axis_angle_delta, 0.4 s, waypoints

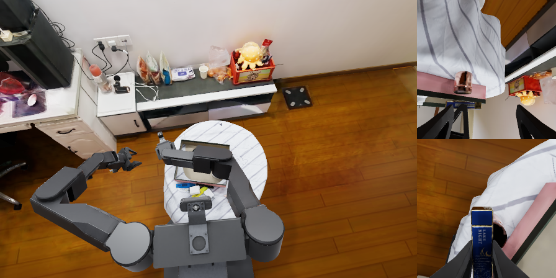R 461 164 96, 21 8 -97, 31 -95 -1, 19. L 440 326 114, 29 -57 -77, 89 45 0, 64. Camera -14 -35 1238, 43 -3 -90, -8 -100 -1

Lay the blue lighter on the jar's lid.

right position: -0.2 -0.7 -2.1; rotation: -0.87 0.34 -0.36 1.1; gripper: 0.0
left gripper: 6.5
